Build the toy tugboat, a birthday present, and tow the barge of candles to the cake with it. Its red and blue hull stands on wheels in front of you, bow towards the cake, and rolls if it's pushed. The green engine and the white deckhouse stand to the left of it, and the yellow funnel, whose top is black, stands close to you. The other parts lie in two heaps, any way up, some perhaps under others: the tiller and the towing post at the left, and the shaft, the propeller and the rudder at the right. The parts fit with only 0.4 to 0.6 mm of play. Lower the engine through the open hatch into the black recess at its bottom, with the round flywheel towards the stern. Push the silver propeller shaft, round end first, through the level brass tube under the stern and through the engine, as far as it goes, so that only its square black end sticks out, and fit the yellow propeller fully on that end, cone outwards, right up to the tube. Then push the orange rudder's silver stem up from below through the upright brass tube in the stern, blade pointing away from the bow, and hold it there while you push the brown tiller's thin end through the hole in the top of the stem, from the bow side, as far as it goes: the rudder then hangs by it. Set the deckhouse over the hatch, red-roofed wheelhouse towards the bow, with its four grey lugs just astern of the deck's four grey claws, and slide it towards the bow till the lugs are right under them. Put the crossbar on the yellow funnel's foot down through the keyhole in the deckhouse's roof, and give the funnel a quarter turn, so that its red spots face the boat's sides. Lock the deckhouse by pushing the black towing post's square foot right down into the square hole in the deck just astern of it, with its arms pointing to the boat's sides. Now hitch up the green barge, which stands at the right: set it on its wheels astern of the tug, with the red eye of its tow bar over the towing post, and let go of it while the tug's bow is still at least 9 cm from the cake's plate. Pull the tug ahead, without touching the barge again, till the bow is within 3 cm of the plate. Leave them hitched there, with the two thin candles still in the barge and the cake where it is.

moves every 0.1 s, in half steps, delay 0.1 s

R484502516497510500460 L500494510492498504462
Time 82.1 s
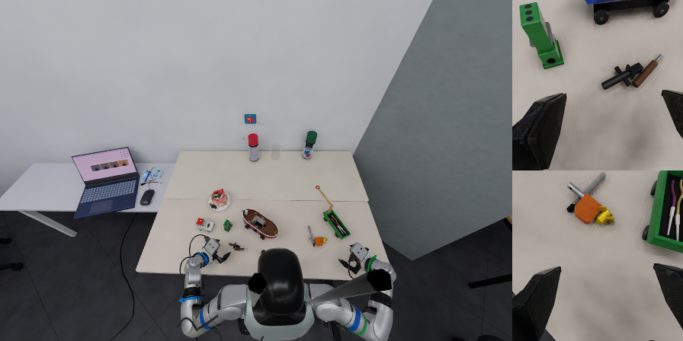C551 R592735314455568557574493567082e587702250 L455741325556557560573500432082e438711254

R468504531494518501460 L502488521486494510462
R439506552490532503469 L504480537473490518476
R423510568486542502488 L503476544464486524495
R406520578481552503500 L500476552452480530500
R400532576474556502500 L497480549443476533500
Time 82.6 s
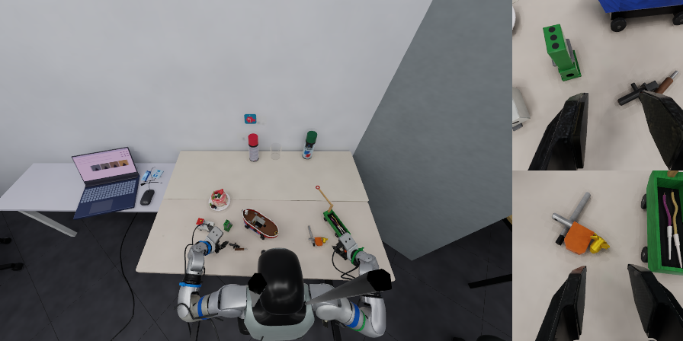C551 R580735329471570565589495545036e585707258 L456734336543573553577501436045e436704269

R406550561470554501500 L491494545437472534500
R417564545467546499500 L481508538435470537500
R439560531473532496500 L478518536440472536500
R445550523480522501500 L474528530443474536500
R466528513490510500500 L471530524457476531500
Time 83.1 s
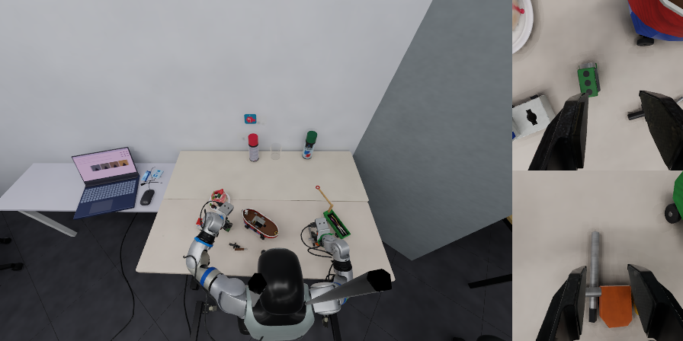C551 R564745343492580560599501511036e576718280 L459730350518595524585497448045e442689299

R481510506 L468522521467480526500
R492498504 L472512512483486517500
R491494506e509492504 L475498507495492511500
R490494508e509492504 L483494503501496506500
R487494505 L493490507
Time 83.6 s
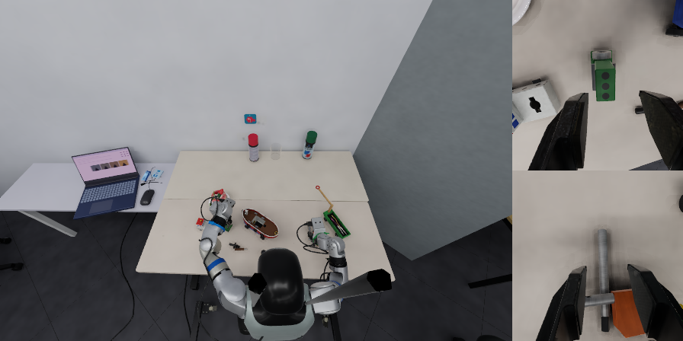C551 R563746343494581558600500510036e573719283 L456734351507599510589498455045e452684308

R490498503 L493490507
R495496504 L493490507
R497496500 L495490507
L497492505
L499496502
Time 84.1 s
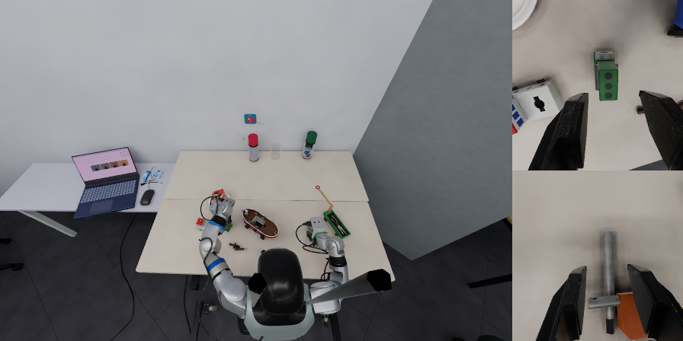C551 R562746343492581558599501511036e574719283 L455733352506599511589500455045e452684308

hold
hold
R503510507 L499510502
R503520510500502497500 L499518502502500501500
R506526512 L500524503
R504526505e517488493 L505518503502502501500
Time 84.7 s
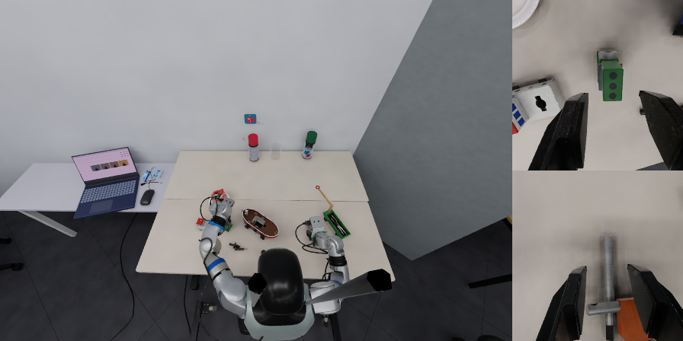C551 R562747345493580559599500511036e575718283 L454735352505599512590501456045e452685308

R505522503e520486492 L507516505
R500522503 L503516502
R495524504 L503520502
R502522504 L503520502
R507520505 L503518502
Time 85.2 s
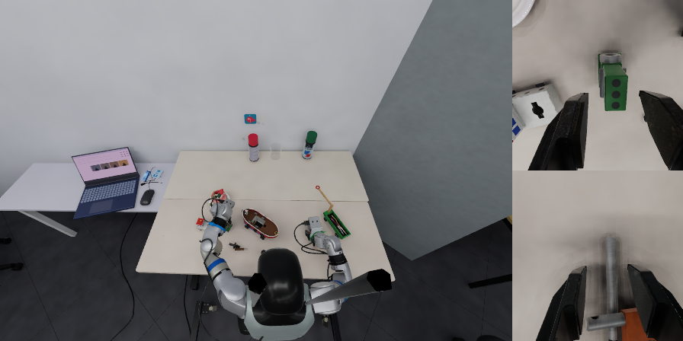C551 R561751346493581559599500511036e577716283 L454738353504599512590502456045e452687308

R506512502 L504512501
R507508500 L504506501
R506504502501502498464 L503504500500500500460
R507504500501502498464 L506504499500502500460
R506504499501502498480 L506504499500502500471
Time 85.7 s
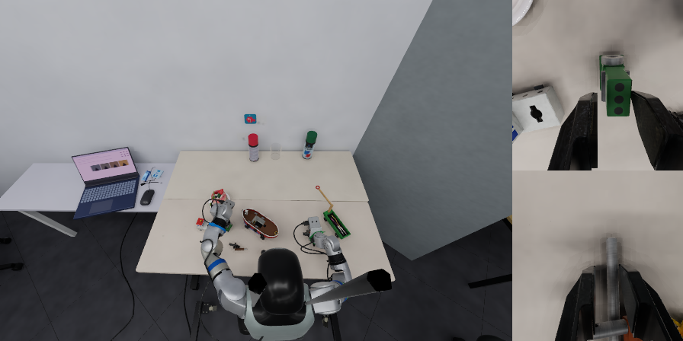C551 R561752347493580559599500511010e577716282 L454739353504599513590502456018e453688308

R507504497498502499492 L504504498500502500483
R507504497498502499492 L504504498498500499483
R504504498498502499492 L504504498498500499483
R504504498 L501504498
R502504497
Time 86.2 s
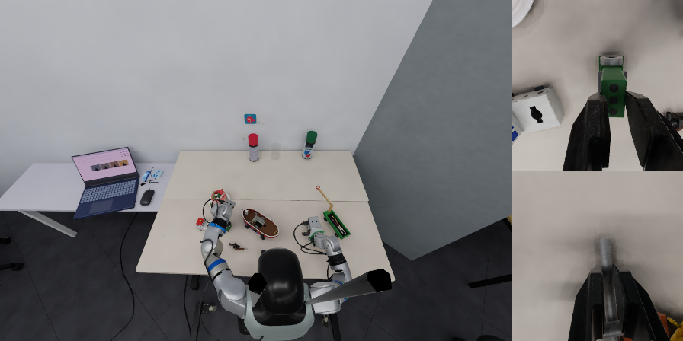C551 R561752347494580559599500511009e577716282 L454739353504599513590502456018e453688308

R501504498 L503504500
hold
hold
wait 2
R495502504 L501488498
R489502509 L501472498500502500490
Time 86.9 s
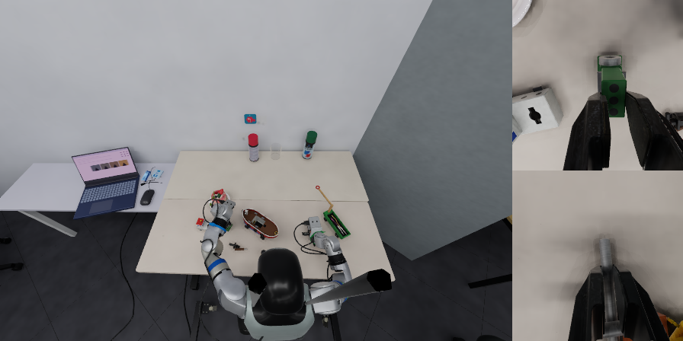C551 R562752347494580560600500510009e576716283 L455739353504599513590502456018e452687308

R484502513 L510440497501512498490
R478502514 L516414501507522497490
R477500516 L530390499510540497490
R475500514 L545380495509554494490
R475500514 L552382495509564494490
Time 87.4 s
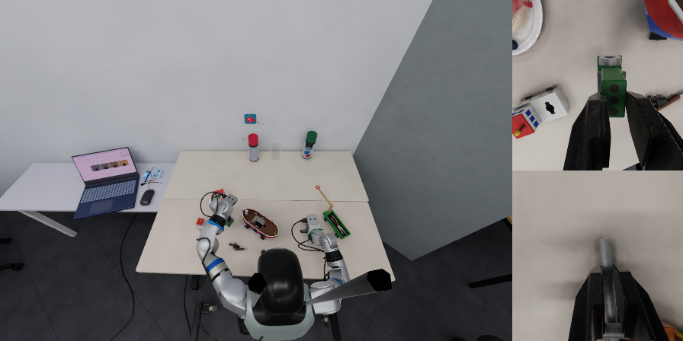C551 R560752351496580559600498508009e574717286 L460719353511598516578502437018e451677307

R474500516 L552394495508566496490
R474500516 L549414496508568499490
R474500516 L548430497508568499490e513454492
R474494513 L550448498507568497490e517464497
R472488512499496504492 L557458496503568495490
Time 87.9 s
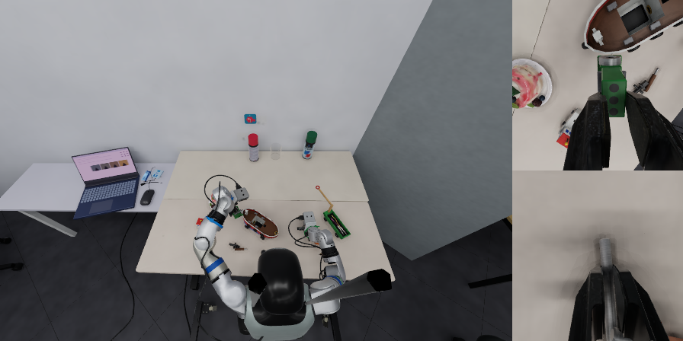C551 R556752354497581559600498508009e572716290 L473701353521597514535506406018e453666306

R474472509501494506492e502486518 L558480497503570500490
R475456507503494507492e506480519 L557486499504570501490
R463450496505484511492 L557504499505570503490
R450450487504474515492 L554518499504568505490
R446476479506466516492 L553546501503566510490
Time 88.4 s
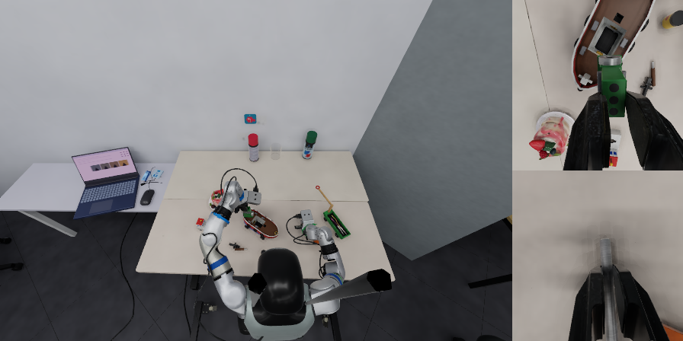C551 R551747353489582557599502516009e572715291 L486702351521598501480506402018e459665308

R443506473505462518492 L548564504504564512490
R458526483508472513492 L540568506505554511490
R471528497509484509492 L531562507506544509490
R483512507508492506492 L519554508505526503490e520514509
R490498508505496503492 L509550509504514501490e511510505
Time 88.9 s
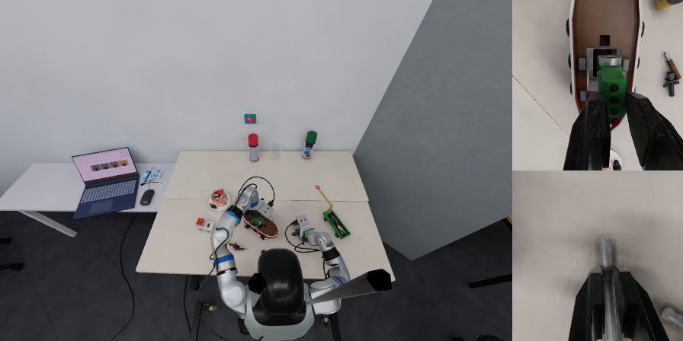C551 R544752349474579555594509532009e575715288 L495718351512599494442502419018e466672313

R494498501 L501544506
R494498501 L504538505
R494498501 L502520504
R494498501 L504504505
R494498501 L503494507
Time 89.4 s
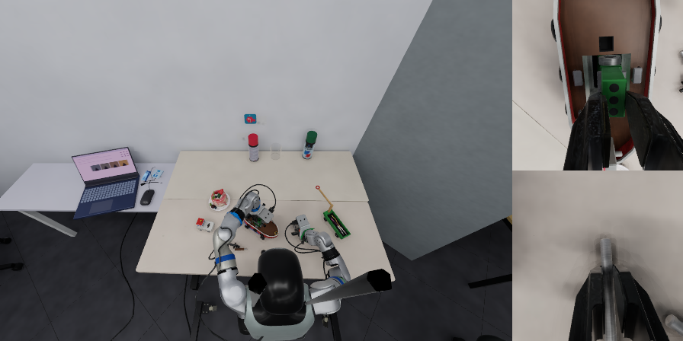C551 R544752349473579555594510532009e575715288 L495726350512599494440502420018e467675313

R496498499 L500492507
L500492507
L500492507
L500494507
L501494506
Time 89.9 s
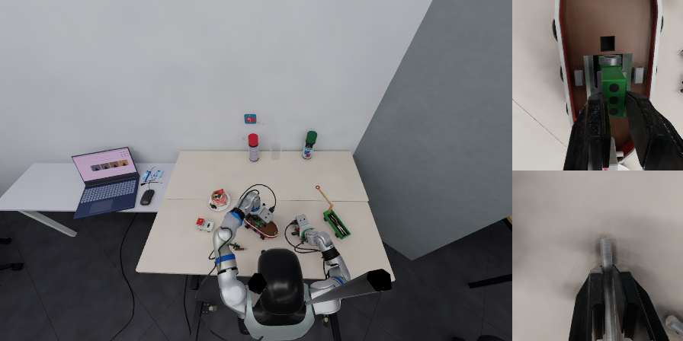C551 R544752349473579555594510532009e575715288 L495726351512599494440502420018e467675313

L500494503
L502496501
hold
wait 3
R500498500 L501506498501498498490
R498496499 L501514498502496497490
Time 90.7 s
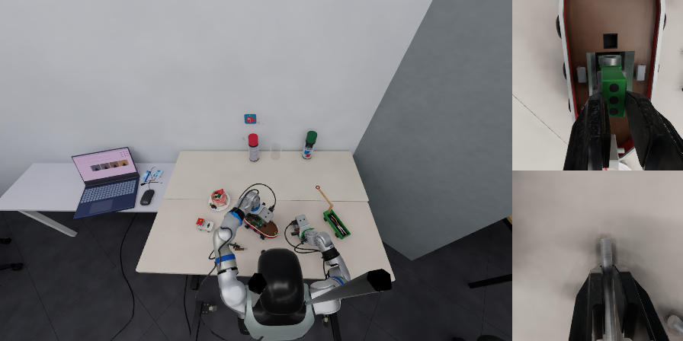C551 R544752349473579555594510532009e575715288 L495726351513599495441504419018e467675313

R498496499502500501520 L500516497
R499496502502500501520 L500518497
R506480495503500500514 L497516498
R512462489 L497514498
R521454466505500493500 L497512498
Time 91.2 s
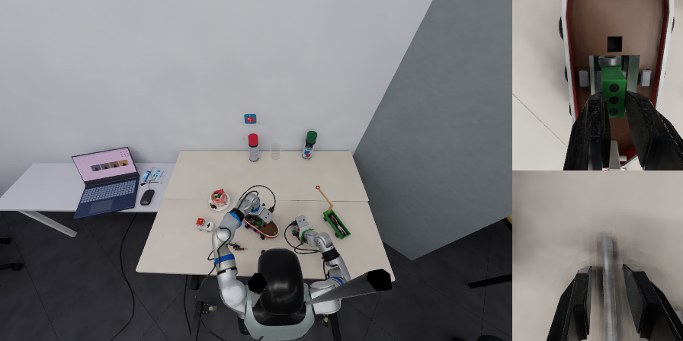C551 R543750347471579554594511534027e576715286 L496728351515599497442506419018e466675313

R528456449506500487500 L497512498
R525472440505498486508 L497514498
R519482445505496486508e536482459 L497514498
R512490469504498491500e532476476 L495514497
R501492491 L493514495
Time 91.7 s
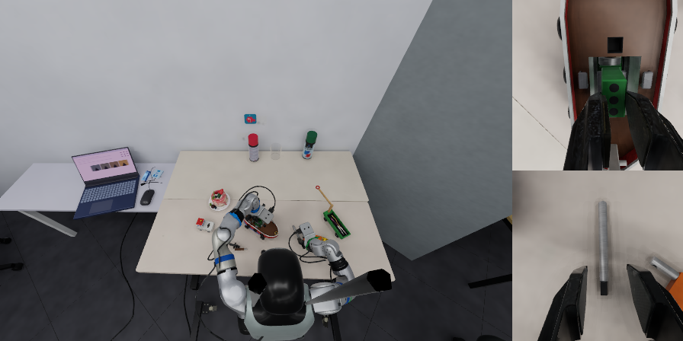C551 R549745335479581556594500535035e580715280 L496729351515599496442506418018e466675313

R493496500 L495514494e500494500
L492514494e498494499
R505500503 L493510495
R505500503 L493510495
R504500501e507492500 L493510495
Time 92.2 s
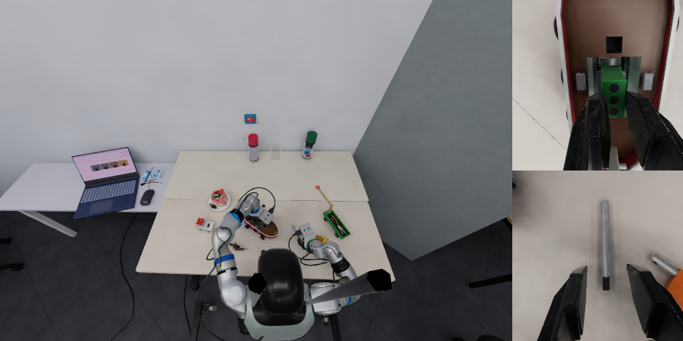C551 R548745335477580556593502535035e582713279 L496729351515599497442506419018e466674313

R504500501 L493510495
L493510495
L493510495
L495510497
L495508497
L495508497
L497508498
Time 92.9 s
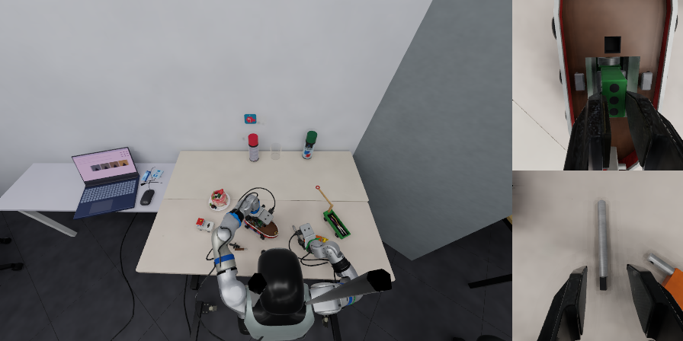C551 R548745335478580556594501535035e582712278 L496730351515599497442506419018e465674313

L497508498
L497508498
L497508498
L497508498
L497508498
L497508498
R499514504 L500502497
R497524508498502499500 L501498498
R499528512 L503494500
R499522509 L503494500
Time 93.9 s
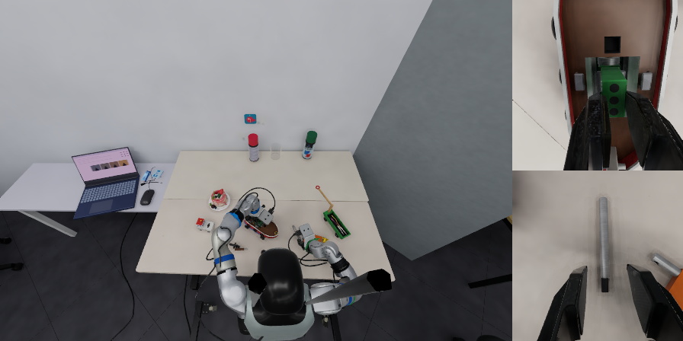C551 R548748335479581555594502534035e582713278 L496730351514599497442506419018e465674313

R499514512 L503494500
R498512510 L503492500
R495514511 L503490502
R495512511 L503490502
R496512512 L503490502
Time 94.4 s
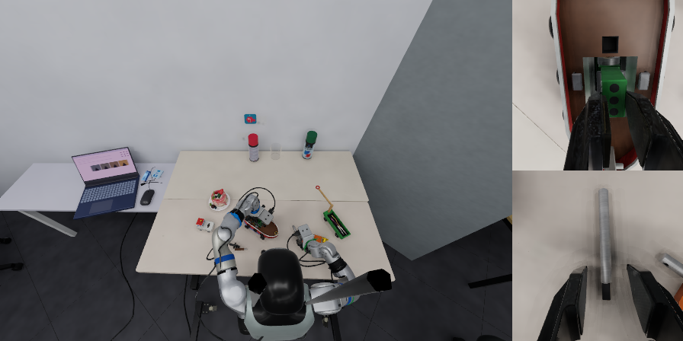C551 R547752336479581555594501534035e581714279 L495730350513599496442504419018e466674313

R498506510 L505490503
R497502508 L505490503
R497500505 L505492503
R498498503501500498465 L505494503
R498500503500500500465 L503496502
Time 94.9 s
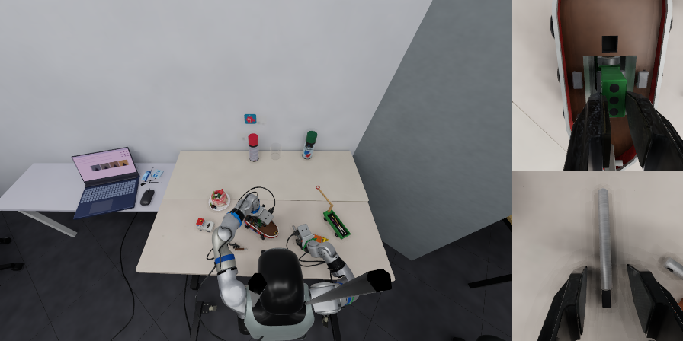C551 R547753337479580555594502534020e580715279 L495729351513599496442504418018e466674313

R499500502500500500480 L504496501
R499500502500500500492
R499500502501500498492
R500500500501500498492
hold
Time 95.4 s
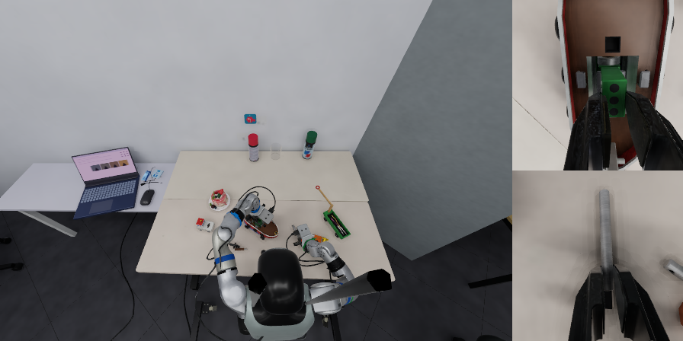C551 R547753337479580556594501534009e580715279 L496728351514599496442505418018e466674313

hold
hold
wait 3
R498484499499500502492 L497500500
R495468497498498503492 L496498502
R486458495494488513492 L495502504502502501490
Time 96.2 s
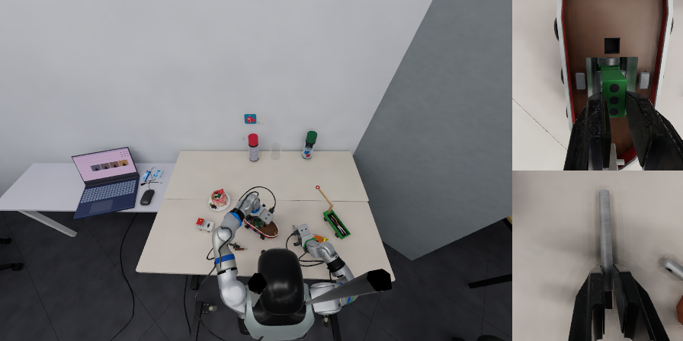C551 R547751337479581555594501534009e580714280 L496728351514599496442505419018e466674313

R482456495489482519492 L494506505
R480470491479470527492 L495506504
R474484484471462534492 L495508504
R474492482469460537492 L496510502
R468496480465458539492e510452534 L494510501
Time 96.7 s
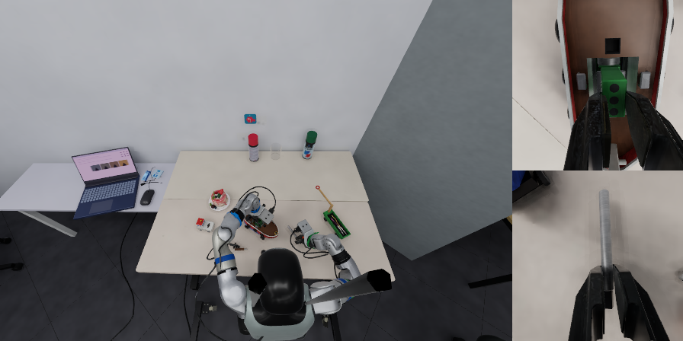C551 R541745334452581534580526553009e582707286 L496729351514599496441505419018e466674313

R462492478463462542492e499460540 L492510501
R457494475460464543492 L490512500
R452494474464470541492 L490514498
R451490480471474538492 L490514498
R456492493480484528492 L491512499
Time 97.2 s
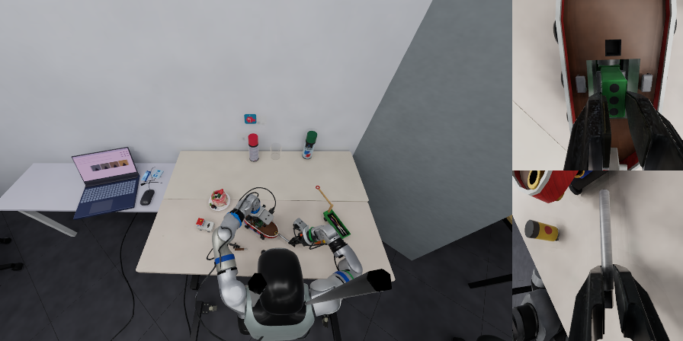C551 R530743328424564495550563559009e581702294 L496729351515599497441506419018e466674313

R461492510490492518492 L491512499
R480494515497500508492 L491512499
R494494513 L491512499
R500494510 L491512499
R499492509 L491510499
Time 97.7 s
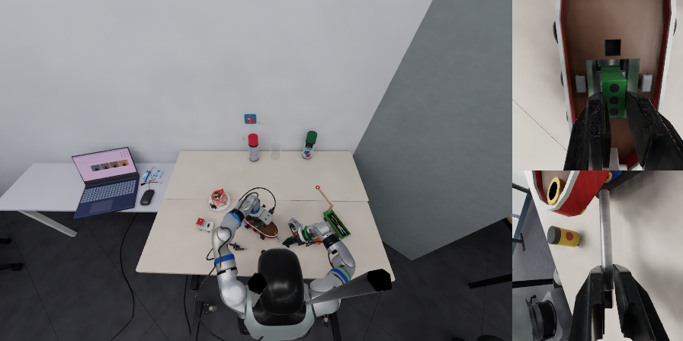C551 R525743328420559489543570557009e577703297 L496729351515599497441506419018e466674313

R499492509 L491510499
R499492509 L491510499
R499492509 L491510499
R498492506 L491510499
R498494503 L491510499
R497496500 L491510499
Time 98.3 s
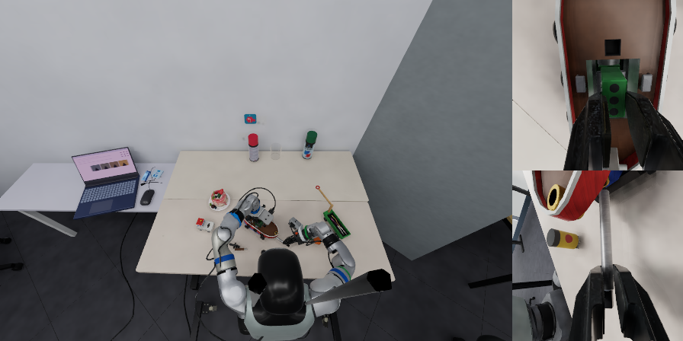C551 R525743329419558490543569558009e577703297 L496729351515599497441506420018e466674313

L491510499
L491510499
L491510499
L491510499
L494502501498498506490
L496494502500498507490
L497492500498498506490
L500490500
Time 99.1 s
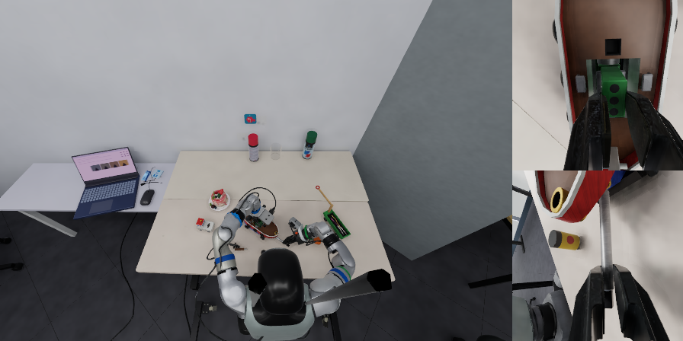C551 R525742329419558490543569558009e577703297 L496729351513599497441505419018e466674313

L502490501
L500492503
L499492504
L500492503
L500494503
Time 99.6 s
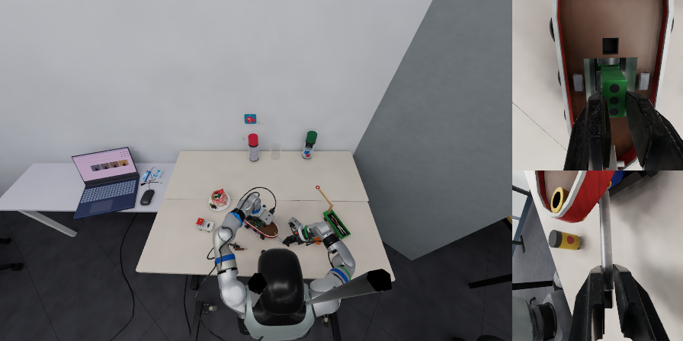C551 R525742329419558490543569558009e577703297 L496729351511599496441504419018e467674313

L500496503
hold
hold
hold
hold
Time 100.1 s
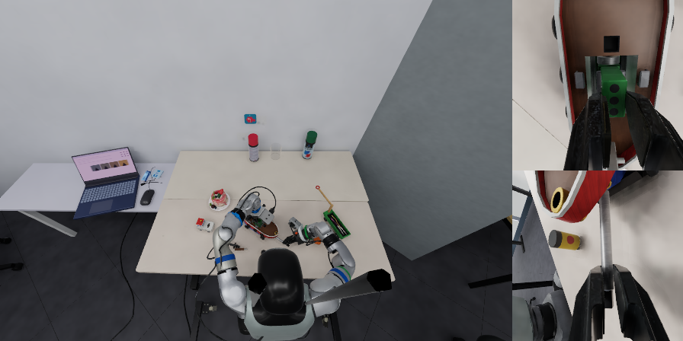C551 R525742329419558490543569558009e577703297 L496728351511599497442504419018e467674313

L498502503
L497504505503500502490
L498506503
L498510499
L497508498
L497510498
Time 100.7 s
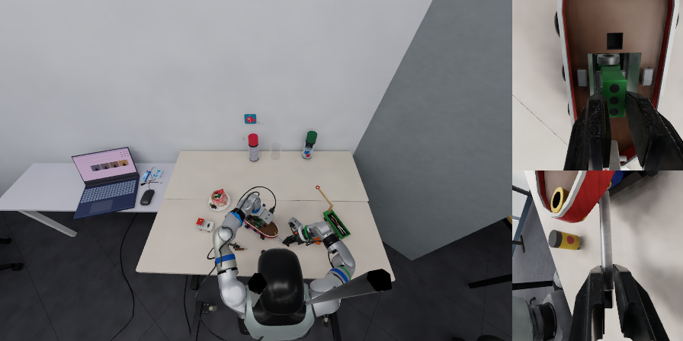C551 R525742329419558490543569558009e577703297 L495729352511599498442505419018e467674313

L496512495
L495512497
L495514494
L493514495
L495512494
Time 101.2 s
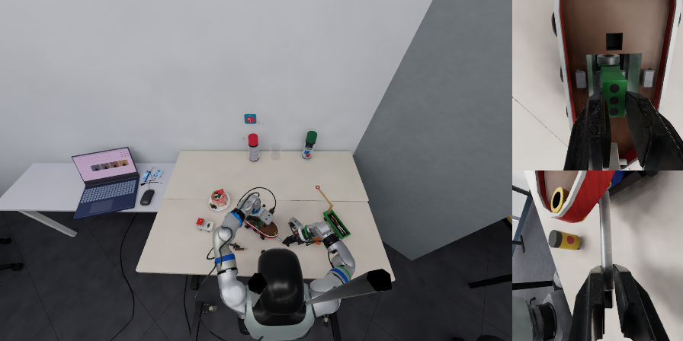C551 R525742329419558490543569558009e577703297 L495730351511599498441505419018e466674313

L495510494
L496510495
L496510495
L496510495
L496510495
L496510495
L496508495
L497508498
L497508498
L498508496
L498508496
L498508496
L498508496
L498508496
L498508496
L502500497
L507492497496500499490
L507490497
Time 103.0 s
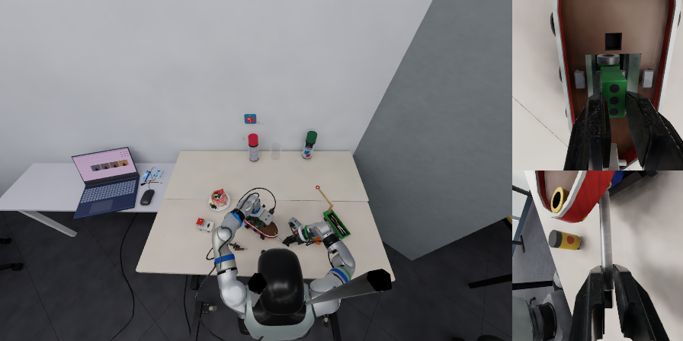C551 R525742329419558490543569558009e577703297 L495730351511599499442505419018e466674313

L504490498
L503490500
L506490502
L506490502
L505490503
L505490503
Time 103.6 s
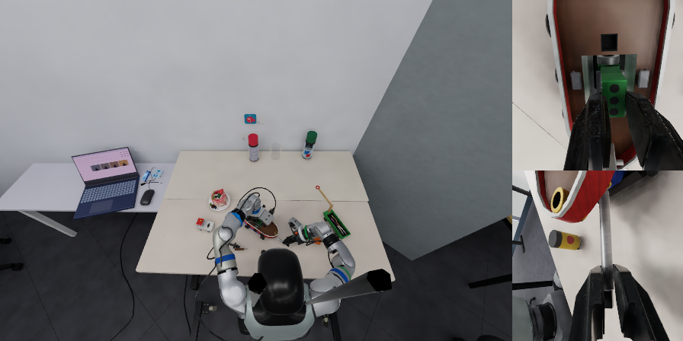C551 R525742329419558490543569558009e577703297 L495730351510599496441503419018e467674313

L505490503
L503494502
L503496502
hold
hold
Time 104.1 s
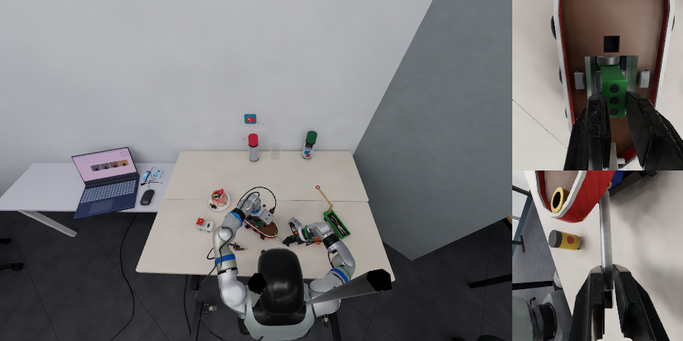C551 R525742329419558490543569558009e577703297 L496729351511599497442504419018e467674313

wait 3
L499502502502500501490
L497504505503500502490
L498504503
L496506502
L497506500
L497506500
L496506499
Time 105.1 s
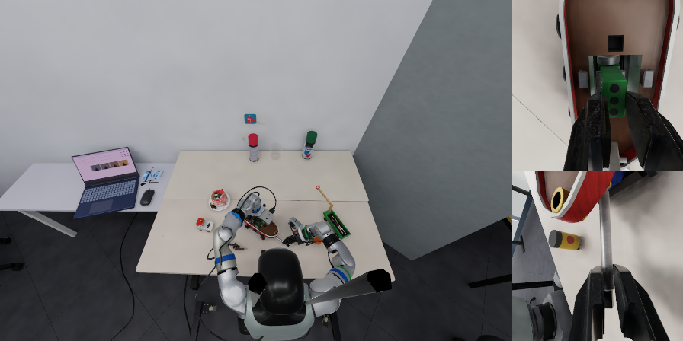C551 R525742329419558490543569558009e577703297 L496729352511599498442505419018e467674313

L496506499
L497504500
L496504499
L498504499
L498504499
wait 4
L502500497
L502500497
L501502496
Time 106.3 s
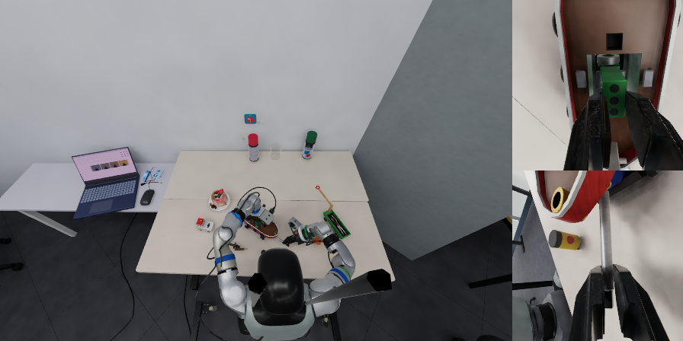C551 R525742329419558490543569558009e577703297 L496729351511599498441504419018e467674313

hold
hold
hold
hold
hold
L497500500
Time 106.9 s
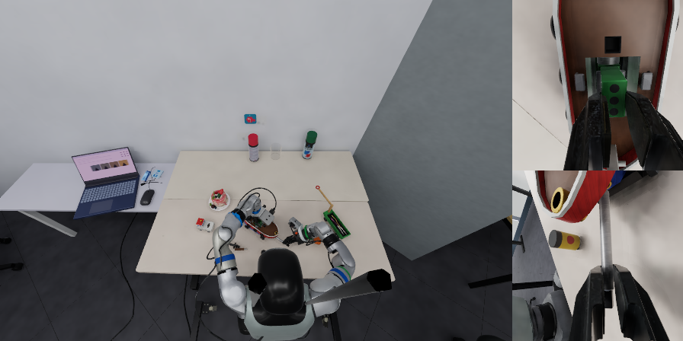C551 R525742329419558490543569558009e577703297 L496730351511599498442505419018e466674313

L496500502
hold
L496502502
L496502502
L496504502
L496504502
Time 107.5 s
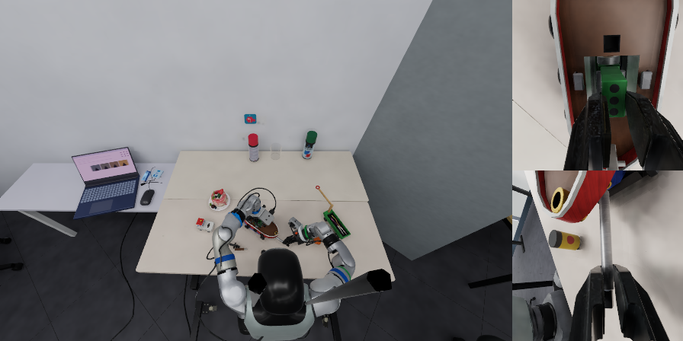C551 R525742329419558490543569558009e577703297 L495730351511599498441505419018e466674313

L496504502
L497504500
L497506500
L499508502
L499508502
L499508502
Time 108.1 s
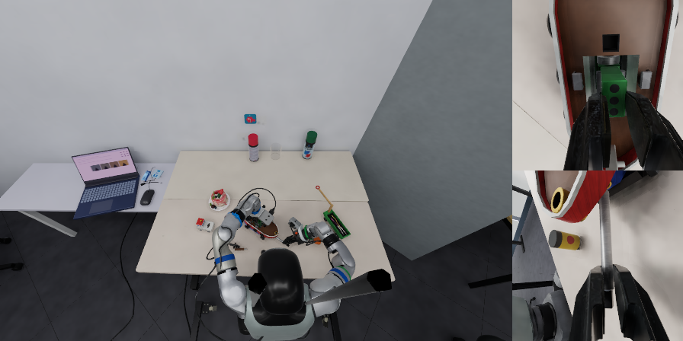C551 R525742329419558490543569558009e577703297 L495730351511599498441505419018e466674313

L499508502
L499508502
L499508502
L499508502
L499508502
L499508502
L499508502
L499508502
L499508502
L499508502
L499508502
L499508502
L499508502
L500506503
L500506503
L500508503
L502508504
L502508504
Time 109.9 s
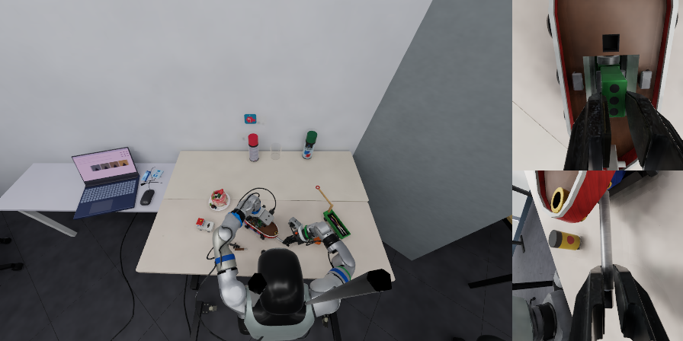C551 R525742329419558490543569558009e577703297 L495730351510599497441504420018e466674313

L502508504
L500508503
L502508501
L502510501
L502510501
L502510501
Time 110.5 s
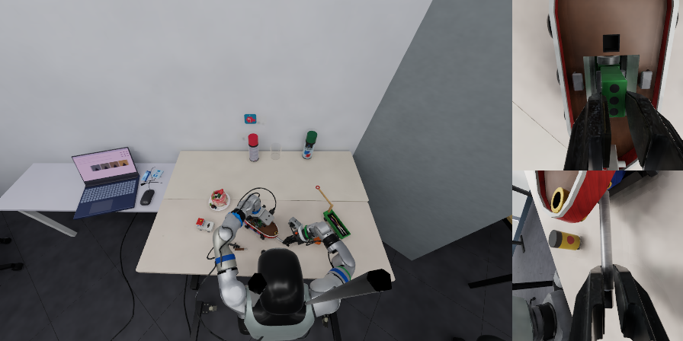C551 R525742329419558490543569558009e577703297 L495730351510599497441504419018e466674313

L502510501
L502510501
L502510501
L502510501
L502510501
L502510501
L500510503
L502510501
L502510501
L502510501
L502510501
L500506497
L499504494
L501504496
L502504494
L501502496
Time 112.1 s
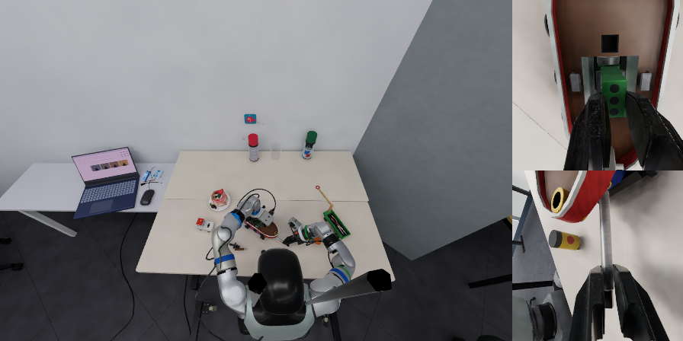C551 R525742329419558490543569558009e577703297 L495731351511599498442505419018e466674313

L501502496
L497500498
L497500498
L496500499
L496500502
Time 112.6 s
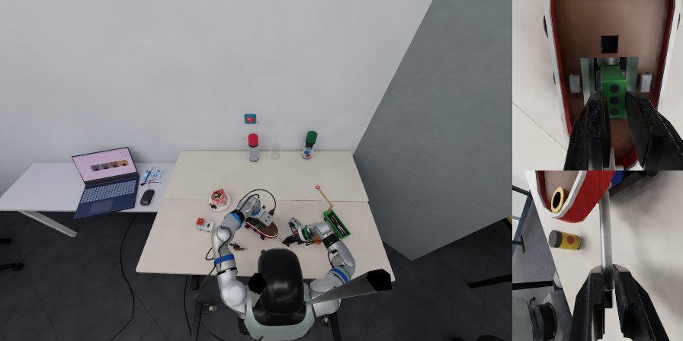C551 R525742329419558490543569558009e577703297 L495731350511599499442505419018e465674313

L498502503
hold
L500502503
L500502500
hold
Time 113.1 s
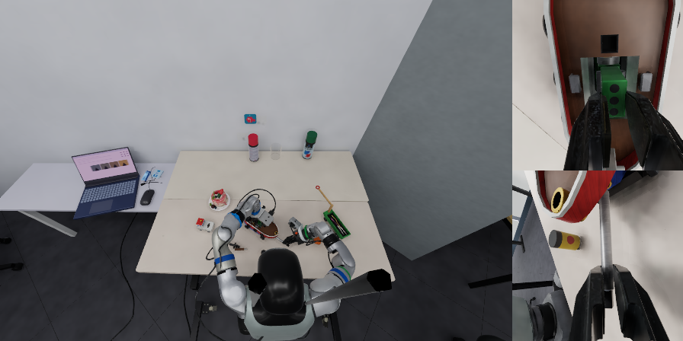C551 R525742329419558490543569558009e577703297 L495731351511599498441505420018e466674313

hold
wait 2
L503500500494500501490
L507500500490500503490
L503502502493500503490
L500504503
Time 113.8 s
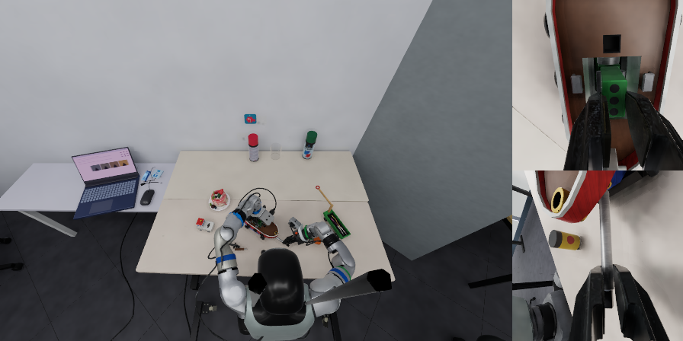C551 R525742329419558490543569558009e577703297 L495731351508600495441501419018e468675314

L502504501500500500514
L500504500500500500512
L500502500500502500509
hold
hold
